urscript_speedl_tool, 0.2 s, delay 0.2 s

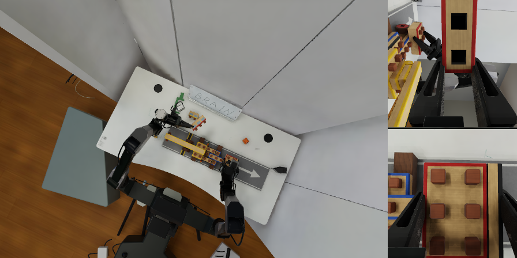R 225 1338 -62, 28 72 63, 92 -1 -40, 79. L -13 1229 143, 95 -2 -33, 0 -100 7, 31. Camera 1430, 0 99 11, 100 0 0

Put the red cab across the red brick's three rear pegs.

speedl(in_tool([0.021, 0.006, -0.101, -0.02, -0.07, -0.01]), a=5) # right
rq_move(8) # right
speedl(in_tool([-0.042, -0.001, 0.139, -0.05, 0.07, -0.16]), a=5) # left
rq_move(254) # left
